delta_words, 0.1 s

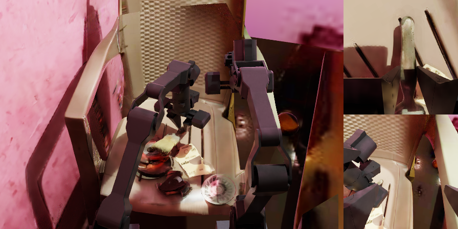R 183 800 992, -2 66 75, 100 -1 4, 86. L 36 1040 1056, 5 100 0, 85 -4 -53, 19. Camera 1084, 0 68 73, 100 0 0

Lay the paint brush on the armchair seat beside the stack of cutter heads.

R right 0 L left 1 up 16 tipaway 1 tipright 1 close 12
